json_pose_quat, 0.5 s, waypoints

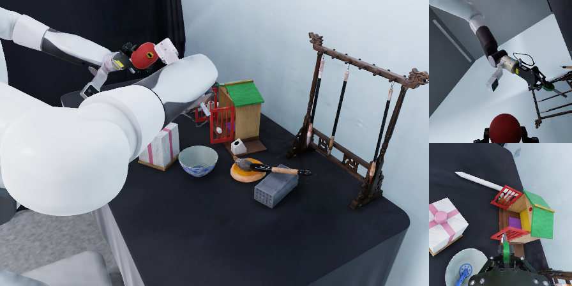R 520 -44 208, 42 72 -56, 87 -14 48, 9. L 421 137 293, 29 -90 32, 55 -12 -83, 56. Camera 178 -813 621, 38 75 -54, 90 -45 0
{"right": {"position": [0.520, -0.044, 0.208], "rotation": [0.100, -0.597, -0.649, -0.461], "gripper": 0.009}, "left": {"position": [0.421, 0.137, 0.293], "rotation": [0.322, 0.059, 0.579, -0.746], "gripper": 0.056}}

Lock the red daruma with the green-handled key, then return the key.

{"right": {"position": [0.578, -0.034, 0.138], "rotation": [-0.115, -0.691, -0.659, -0.275], "gripper": 0.000}, "left": {"gripper": 0.046}}
